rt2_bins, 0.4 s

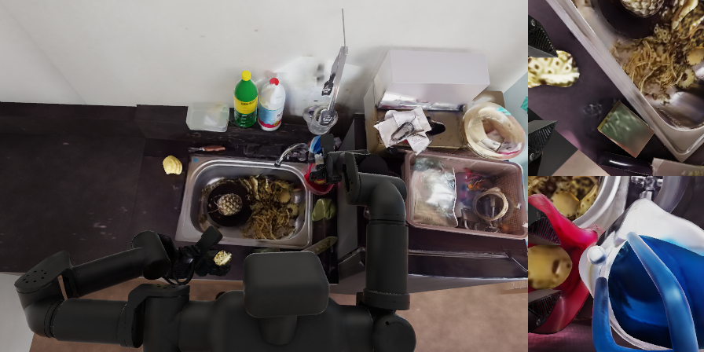R 540 -193 55, 22 2 -98, 12 -99 1, 50. L 194 176 96, 16 -39 -91, -70 -69 18, 69. Camera 34 34 1329, 37 0 -93, 3 -100 1

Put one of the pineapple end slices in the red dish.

0 128 128 129 128 128 128 102 128 128 128 128 128 128 82
